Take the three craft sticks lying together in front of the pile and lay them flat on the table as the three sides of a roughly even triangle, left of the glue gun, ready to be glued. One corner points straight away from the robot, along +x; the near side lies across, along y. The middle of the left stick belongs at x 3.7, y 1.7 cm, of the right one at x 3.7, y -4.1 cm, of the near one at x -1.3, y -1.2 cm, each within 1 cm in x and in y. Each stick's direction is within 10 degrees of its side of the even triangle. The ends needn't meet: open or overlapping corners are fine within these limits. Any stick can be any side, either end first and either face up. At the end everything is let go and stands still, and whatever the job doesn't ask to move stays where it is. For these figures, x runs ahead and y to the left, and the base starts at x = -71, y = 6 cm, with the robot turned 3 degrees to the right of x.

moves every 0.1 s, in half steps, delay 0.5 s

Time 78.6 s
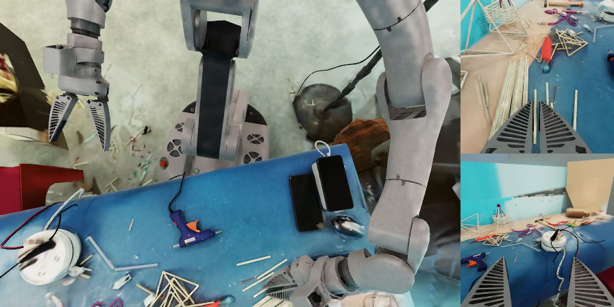C578 R409644289483538409402502519119e458598444 L525685199444576466449500586011e592598307 E500533

hold
L502502498
L501504496
hold
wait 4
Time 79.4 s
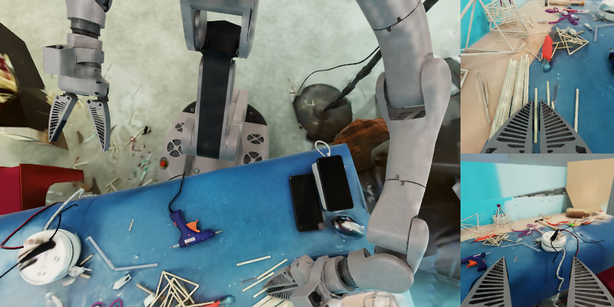C578 R409644289483538409402502519119e458598444 L526685198444576466449500586011e592598307 E500533

L500502502
L500502502
hold
hold
hold
L500504500
L500504500
L500504502
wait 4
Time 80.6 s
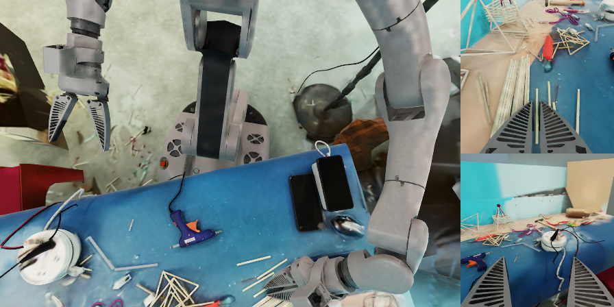C578 R409643289483538409402502519119e458598444 L526685198444576466449501586011e592598307 E500533

hold
hold
hold
hold
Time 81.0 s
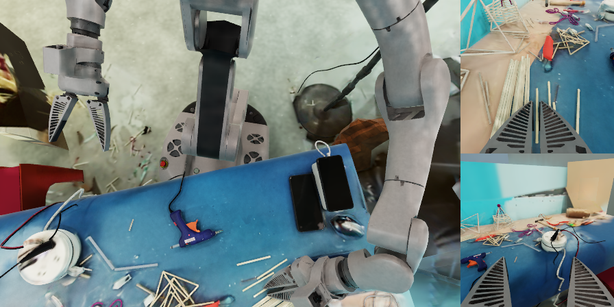C578 R409643289484538409402502519119e458598444 L526685198444575466449501586011e591598307 E500533

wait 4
L502504502500502500495
L502504502500502500495
L504502499502500500495
L506502497
L504502499
L504502499
L504502499
L504496499
L504488499
